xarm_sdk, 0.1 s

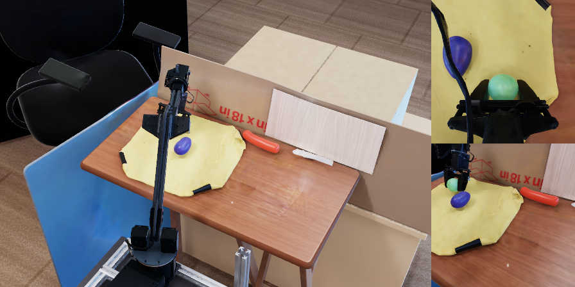R 364 202 26, -42 0 -91, -5 100 2, 40. Camera -566 -474 987, 65 37 -67, 50 -87 0
arm.set_servo_cartesian([364.2, 201.8, 25.7, 178.9, -24.8, -176.7])
arm.set_gripper_position(653)

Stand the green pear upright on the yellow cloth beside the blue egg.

arm.set_servo_cartesian([361.5, 196.7, 57.6, 175.0, -15.3, -175.5])
arm.set_gripper_position(543)
